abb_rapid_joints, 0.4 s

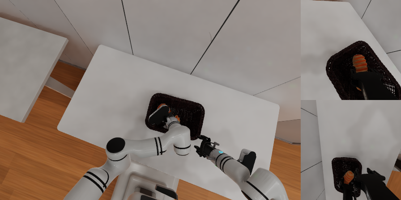R joints 42 77 -125 -110 62 72 149, 338 -126 150, 25 27 -93, -96 -8 -28, 43. L joints -74 -123 -59 -53 156 -84 -125, 433 50 75, 39 17 -90, 82 -50 26, 54. Camera 286 100 889, 22 8 -97, 34 -94 0
T_ROB_R: MoveAbsJ [42.1,76.5,-124.8,-109.6,62.2,72.1,149.0], vmax, fine, tool0;
T_ROB_R: g_MoveTo 43.1;
T_ROB_L: MoveAbsJ [-74.1,-123.0,-58.6,-52.8,155.6,-84.1,-125.1], vmax, fine, tool0;
T_ROB_L: g_MoveTo 53.7;

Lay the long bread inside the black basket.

T_ROB_R: g_MoveTo 44.3;
T_ROB_L: MoveAbsJ [-74.5,-126.3,-54.4,-43.8,155.2,-75.7,-126.5], vmax, fine, tool0;
T_ROB_L: g_MoveTo 36.4;
